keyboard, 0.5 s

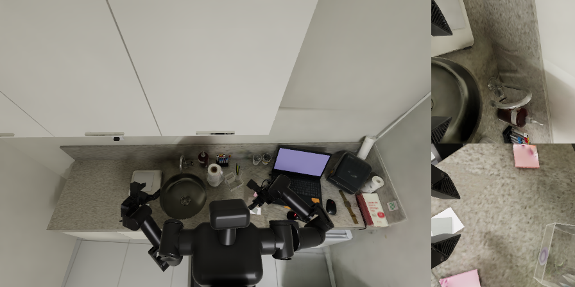R 233 1381 392, -27 96 -1, 64 18 74, 49. L -404 1244 475, 32 59 74, 93 -5 -36, 103. Camera 1460, -1 84 54, 100 1 0

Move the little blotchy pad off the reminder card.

R> d1 f1 s1 q1 l4 x1
